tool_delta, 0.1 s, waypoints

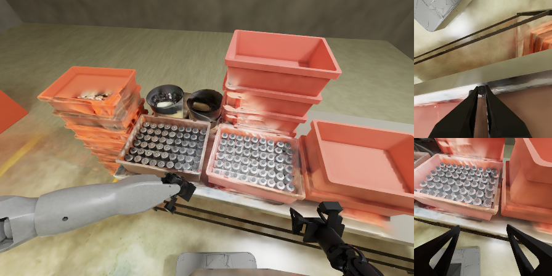R 336 576 124, 2 60 80, 100 -1 -2, 89. L -88 729 250, 15 96 25, -85 0 52, 15. Base. Camera 743, 0 80 60, 100 0 0

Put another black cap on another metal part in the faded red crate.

R500500500500500500500 L503495457500501500494 B500500500
